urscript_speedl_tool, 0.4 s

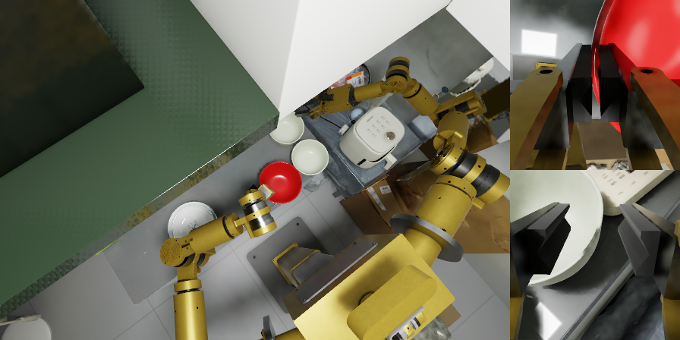R 186 1128 518, -71 70 10, 23 10 97, 37. L 48 1128 159, 15 98 14, 68 -21 70, 4. Camera 1244, 0 97 23, 100 0 0

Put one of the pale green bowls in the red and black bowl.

speedl(in_tool([-0.005, 0.004, 0.022, 0.00, -0.01, 0.00]), a=5) # right
rq_move(154) # right
speedl(in_tool([0.005, -0.016, -0.005, 0.00, 0.00, 0.00]), a=5) # left
rq_move(255) # left
